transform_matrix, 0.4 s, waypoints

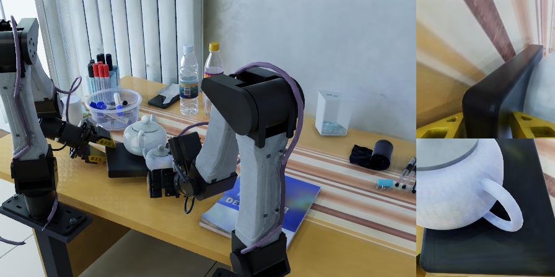R 210 39 31, 55 62 -56, 70 -71 -9, 92. L 244 271 31, 55 -63 -55, 41 -37 84, 31. Camera -480 -401 639, 76 39 -51, 46 -89 1
right matrix: 0.458 0.699 0.549 0.210 0.342 -0.709 0.616 0.039 0.820 -0.095 -0.564 0.031; gripper: 0.092
left matrix: 0.731 0.407 0.547 0.244 0.680 -0.369 -0.634 0.271 -0.056 0.836 -0.547 0.031; gripper: 0.031

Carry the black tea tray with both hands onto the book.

right matrix: 0.351 0.703 0.619 0.214 0.374 -0.711 0.596 0.038 0.858 0.022 -0.513 0.050; gripper: 0.051
left matrix: 0.742 0.300 0.599 0.249 0.670 -0.354 -0.653 0.271 0.016 0.886 -0.464 0.051; gripper: 0.026
